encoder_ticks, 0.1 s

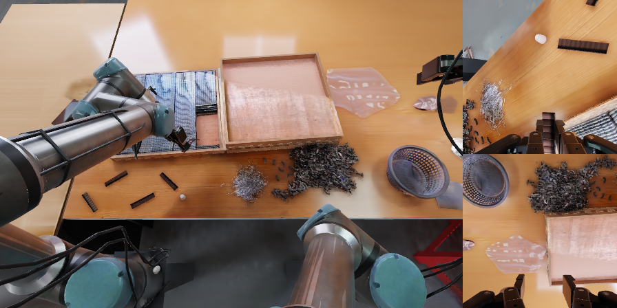R joints 44 -128 111 -95 -71 -41, 367 -372 426, 47 -1 -88, 2 100 -1, 48. L joints 75 -78 122 -123 -124 19, 402 187 86, -30 -49 -82, 41 71 -58, 17. Camera 48 24 787, 42 1 -91, -1 -100 -2
2551,597,3315,970,1242,1581,48,2900,1155,3441,651,640,2259,17

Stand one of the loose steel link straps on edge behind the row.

2551,597,3315,970,1242,1581,48,2921,1178,3420,683,611,2301,0
